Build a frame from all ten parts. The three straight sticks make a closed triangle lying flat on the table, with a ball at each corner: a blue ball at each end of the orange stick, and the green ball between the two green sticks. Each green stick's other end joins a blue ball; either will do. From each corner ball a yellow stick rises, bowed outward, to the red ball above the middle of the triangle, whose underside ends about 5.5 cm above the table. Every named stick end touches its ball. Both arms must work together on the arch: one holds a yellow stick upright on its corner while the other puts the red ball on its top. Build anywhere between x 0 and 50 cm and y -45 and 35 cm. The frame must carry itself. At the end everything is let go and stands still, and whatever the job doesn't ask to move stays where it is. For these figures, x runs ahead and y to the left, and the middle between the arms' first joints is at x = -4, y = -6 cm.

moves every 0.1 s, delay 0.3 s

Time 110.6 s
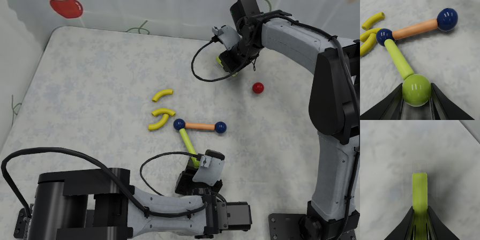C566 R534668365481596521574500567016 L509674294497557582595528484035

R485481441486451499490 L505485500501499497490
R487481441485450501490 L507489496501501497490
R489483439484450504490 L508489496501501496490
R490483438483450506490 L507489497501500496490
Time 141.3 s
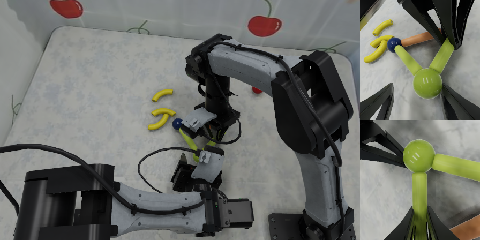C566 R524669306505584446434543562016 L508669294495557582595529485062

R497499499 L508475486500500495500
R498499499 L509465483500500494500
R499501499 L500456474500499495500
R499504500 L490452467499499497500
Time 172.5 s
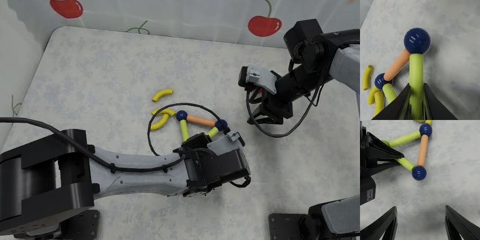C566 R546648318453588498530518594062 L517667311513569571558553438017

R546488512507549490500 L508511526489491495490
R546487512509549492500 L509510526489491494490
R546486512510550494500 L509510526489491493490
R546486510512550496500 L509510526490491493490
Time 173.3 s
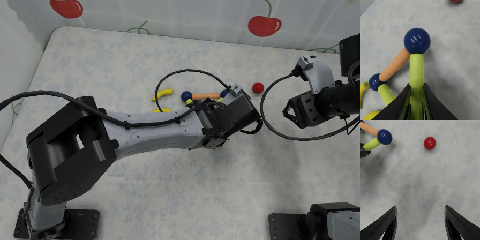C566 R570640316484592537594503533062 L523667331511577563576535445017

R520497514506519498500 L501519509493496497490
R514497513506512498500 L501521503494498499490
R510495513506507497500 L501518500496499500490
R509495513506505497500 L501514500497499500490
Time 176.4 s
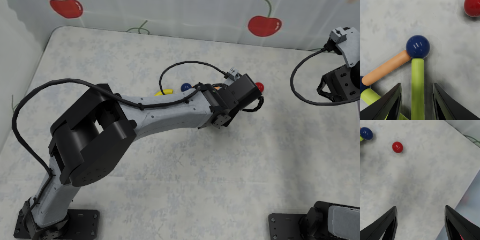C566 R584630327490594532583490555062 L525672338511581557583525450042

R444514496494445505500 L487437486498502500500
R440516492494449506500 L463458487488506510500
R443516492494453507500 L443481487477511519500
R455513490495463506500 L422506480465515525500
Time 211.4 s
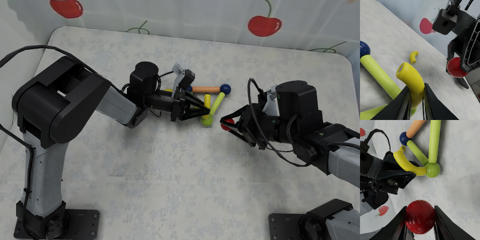C566 R528654312431563535556578471035 L519663327598515487499438421018

L501490501503500498490
L501490501504500498490
L501490501504501497490
L501491502504501497490
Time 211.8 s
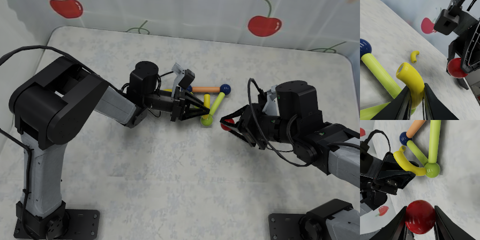C566 R528654312431563535556578471035 L519663327598517488501437422018

L501492501504501498490
L502494500503501498490
L501495500502501498490
L501497501
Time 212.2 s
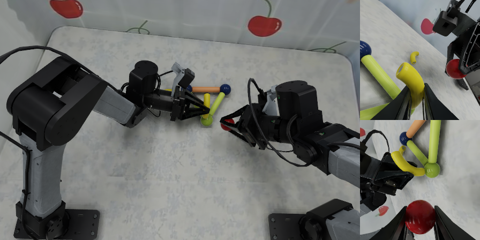C566 R528654312431563535556578471035 L519662327598516488501438422018

hold
hold
hold
hold
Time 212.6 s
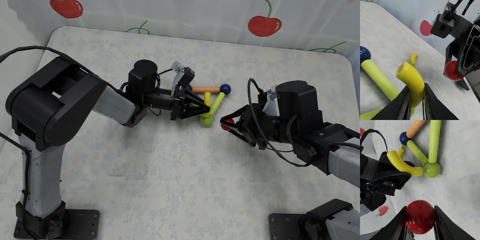C566 R528654312431563535556578471035 L519661327598515489500440420018

hold
hold
L504503498
L507505496499502501490
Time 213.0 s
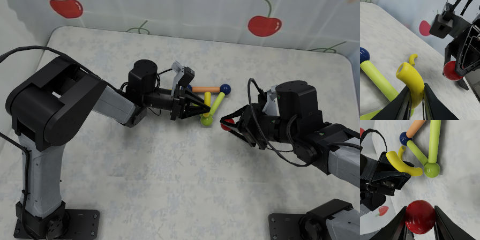C566 R528654312431563535556578471035 L519660327598515488499441420018

L506505497
L505506498
L501509498
L499511498497500502490
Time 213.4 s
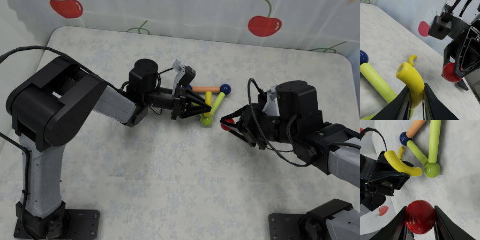C566 R528654312431563535556578471035 L520659327598514487498441419018

L499511498497500502490
L499511498497500502490
L499510498497500502490
L500508498
L500505498
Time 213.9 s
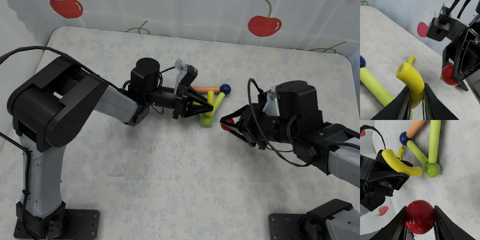C566 R528654312431563535556578471035 L521659327598514487497442419018

L500503499
L500502499
hold
hold
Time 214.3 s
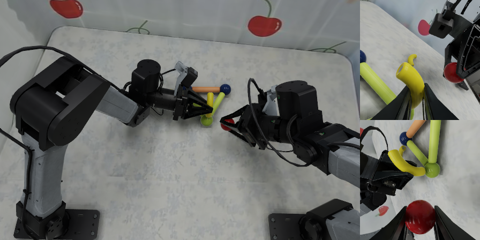C566 R528654312431563535556578471035 L521661327598515486498440420018

hold
L499503498
L498504496499500501490
L498504496
L498503497
L499502498
L499502498
L499502498
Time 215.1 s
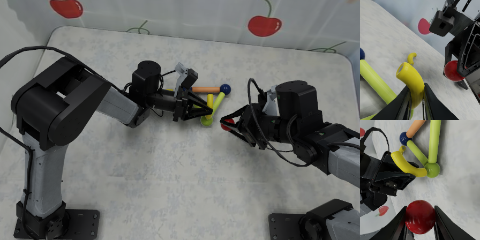C566 R528654312431563535556578471035 L521662326598515486498439421018

L499501499
hold
hold
hold
L499503499
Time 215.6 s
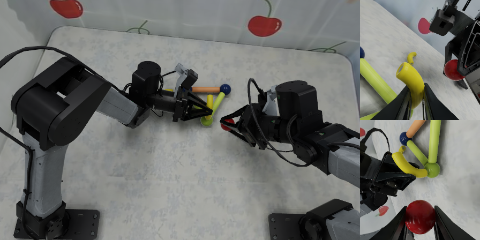C566 R528654312431563535556578471035 L520662326598515486498439421018

L499505499499500501490
L499507499
L499509499498500502490
L499509499
L499509499
L499509499
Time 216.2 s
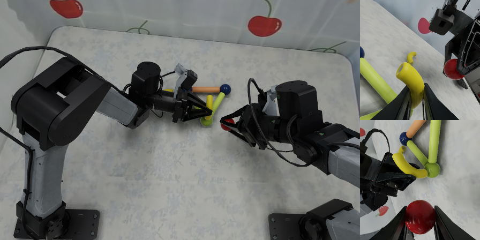C566 R528654312431563535556578471035 L520662326598515486498439421018

L499509499
L499509499
L499508499
L500506500
L500504500
L500504500
L500504500
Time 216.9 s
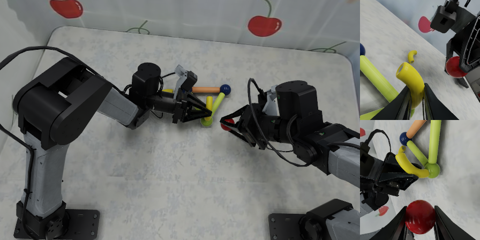C566 R528654312431563535556578471035 L520663326598516485498439421018

L500504500
L500503500
L500496501500499500490
L501489502502499498490
L501489502
L501490502
L501490502
L501490502
L501490502
L501490502
L501490501
L501490501
L500490501
L501490501
L501491501
L501491501502501498490
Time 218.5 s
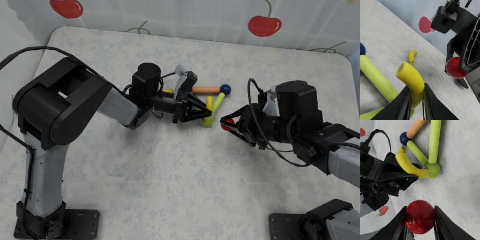C566 R528654312431563535556578471035 L520663326598516486499438421018

L501491501503501498490
L501491501503501498490
L501492501503501498490
L501495501
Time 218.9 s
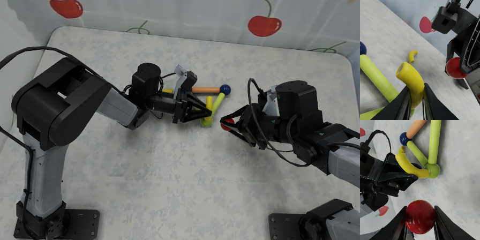C566 R528654312431563535556578471035 L520663326598516487500438422018

L500497501
L501497501
L500497501
L500497501
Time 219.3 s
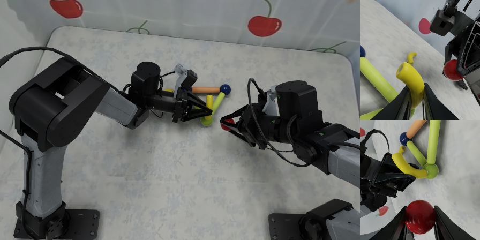C566 R528654312431563535556578471035 L520662326598516487499438421018

L501498501
L501498501
L501498501
hold
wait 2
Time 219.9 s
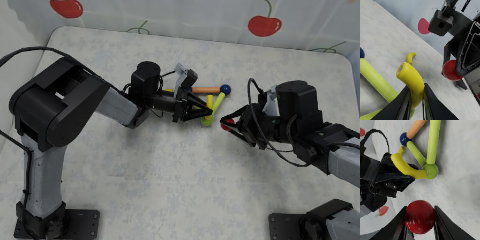C566 R528654312431563535556578471035 L520661326598515486498439421018

hold
R497493510501500503490
R495486521502501506490 L500502501499500501490
R491474542505502512490 L500502501
R488464559509502518490 L501502501498501502490
R489471567512501521490 L501504500497501503490
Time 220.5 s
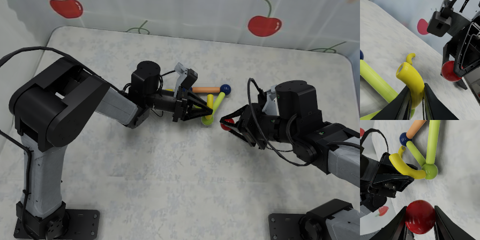C566 R528654314430563534556578470035 L520661326598515486497440420018

R491482566513500522490 L500504500497501503490
R495496554513499520490 L500504499496501503490
R498501545514498518490 L500504499496501503490
R495498532515497514490 L500503499496501503490
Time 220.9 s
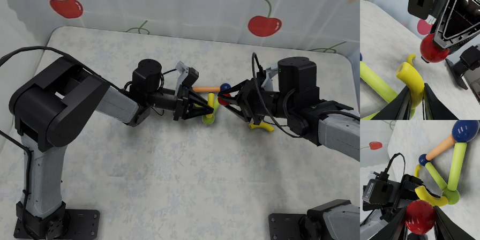C566 R526650333424551541542586471035 L521660326598515485497440420018

R492496523515497511490 L500502500497501502490
R485494513513497508490 L500501500497501502490
R481496506510497506490
R483496501507497505490 L501499500498502501490
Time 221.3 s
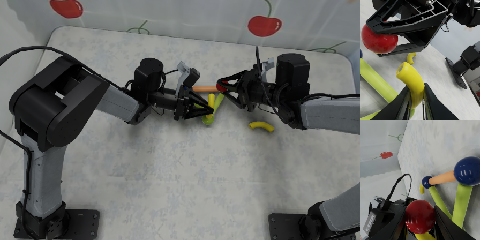C566 R527657343420541544532591474035 L521662326597517484498438422018

R484495497506497504490
R492495498504498502490 L501498500499502501490
R496496499503499502490
R498499499 L500498500499502501490
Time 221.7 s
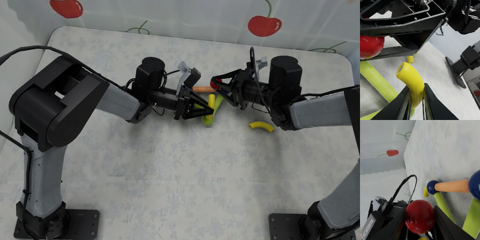C566 R522658345417533544528594482035 L521662326597518482498436423018

R498499499 L500499500498501501490
R498500498
R499501498 L500500500498501501490
R499501498 L500500501
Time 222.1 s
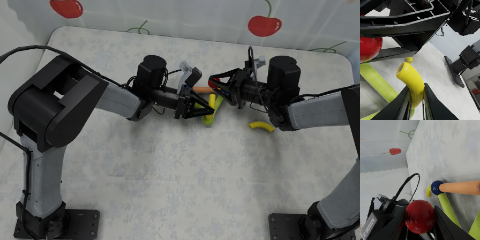C566 R521657345416532544527595483035 L522662326596519481498435424018

R499502497 L501499501498501502490
R499502497
R499502497 L500500501498501502490
R500501498 L500500501
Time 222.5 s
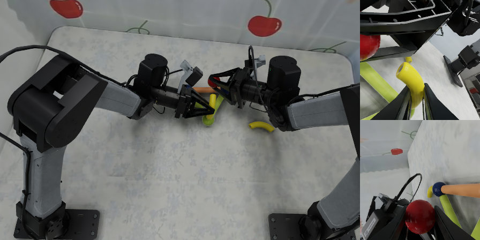C566 R521656346416530545526595485035 L522662326596520479497434425018

hold
L500500501498501501490
hold
L500499501498501501490
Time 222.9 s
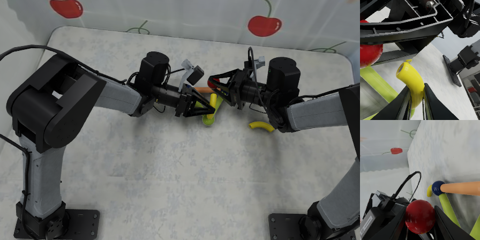C566 R521657345416530545526595484035 L522661326595521478498433426018

hold
L499500501498501501490
L499499501
L500498501498501501490
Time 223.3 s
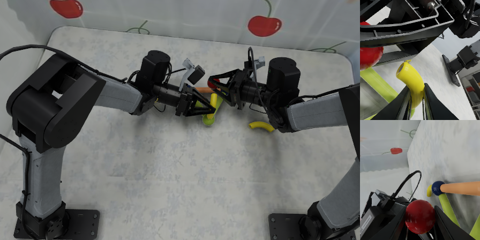C566 R521657345416530545526595484035 L522661326595521477498431427018

hold
L500499500499501502490
L500499500499501501490
L499499501
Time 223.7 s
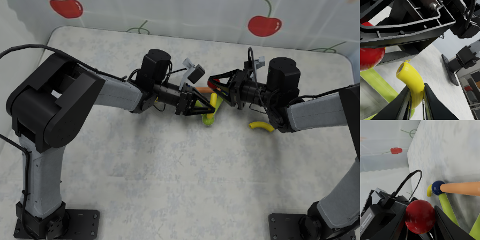C566 R521657345416530544526595484035 L522661327595522476498430429018

L498500502499501501490
L499501502
hold
hold
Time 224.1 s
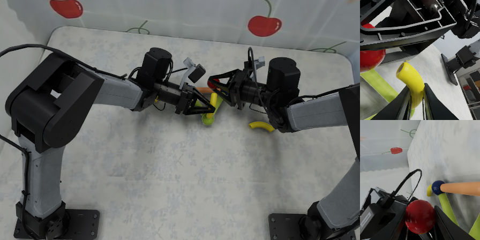C566 R521657345416530544526595484035 L522661327594522474498429429018

hold
hold
R498502499 L498501503500499500490
R497503498499499499490 L496501505500498500490
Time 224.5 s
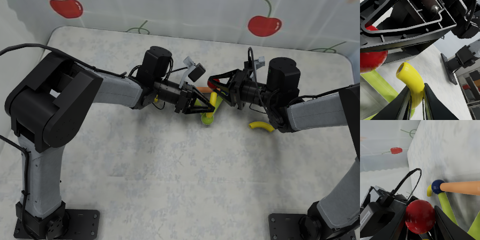C566 R521657345416530544526595484035 L522661327594523474498429430018

R497503498 L496501505
R497502499 L498501504
R498501500 L499501501
R498501500
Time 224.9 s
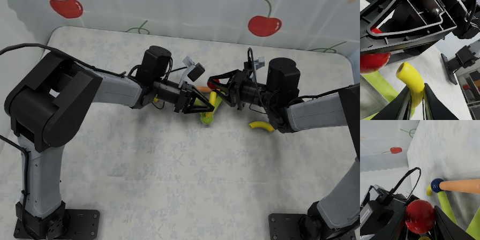C566 R521657344416531544526595484035 L521661328594523474498429430018

hold
R498500501
hold
hold
hold
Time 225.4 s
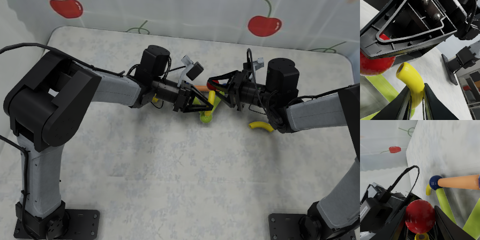C566 R520658344415531543527595483035 L521661328594523475499429430018

R500499502
R500499502
R500499502 L500502500
R500499502 L500503500
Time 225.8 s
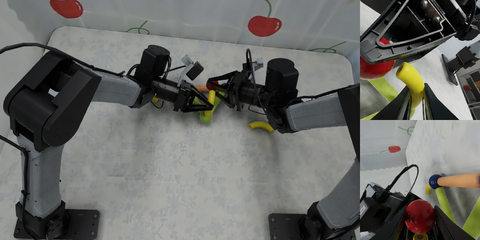C566 R520658344415532543527595483035 L521660328594523475498430429018

L500503499
L500503499
L500503500
L500502500
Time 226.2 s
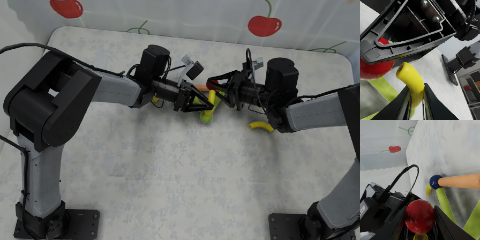C566 R520657344415531543527595484035 L521660329594522475498430429018

L500502500
hold
hold
L500502500
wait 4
R498500499 L499502501
R496500498500499500490 L497501503499499500490
R497500498 L497501503
R498500498 L497501503
